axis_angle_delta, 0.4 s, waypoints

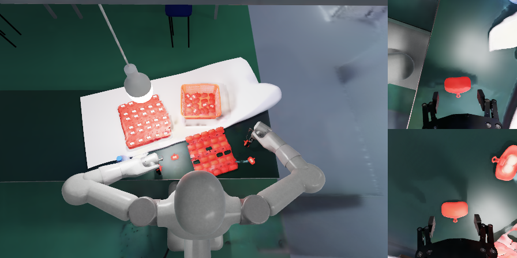R 419 -378 45, 0 0 -100, -79 61 0, 70. L 244 252 44, 0 0 -100, 92 38 0, 69. Camera 59 35 1272, 35 -2 -94, -1 -100 2

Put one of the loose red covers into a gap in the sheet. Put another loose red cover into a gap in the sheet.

right position: 0.0 0.3 -3.1; rotation: -0.55 0.35 0.76 0.6; gripper: 6.5
left position: 0.2 0.0 -3.1; rotation: 0.16 0.87 0.47 0.2; gripper: 6.5
